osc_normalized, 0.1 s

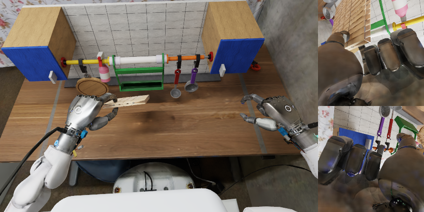R 372 -336 288, 52 55 -66, -81 6 -58, 34, tips -47 -143 241, -43 -185 240, -19 -147 138, 2 -149 134, 22 -156 126. L 399 116 303, 59 -47 -65, 77 9 63, 12, tips -68 157 222, -68 179 224, -35 155 128, -17 158 123, 1 165 116. Camera 19 -17 903, 52 -2 -85, -5 -100 0

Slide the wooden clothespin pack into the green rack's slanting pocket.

[0.000, 0.000, 0.000, 0.000, 0.000, 0.000, 0.22, 0.000, 0.000, 0.000, 0.000, 0.000, 0.000, 0.000, 0.000, 0.000, 0.000, 0.000, 0.000, 0.000, 0.000, 0.000, 0.036, -0.029, -0.001, 0.033, -0.023, 0.007, 1.00, 0.000, 0.000, 0.000, 0.000, 0.000, 0.000, 0.000, 0.000, 0.000, 0.000, 0.000, 0.000, 0.000, 0.000, 0.000]
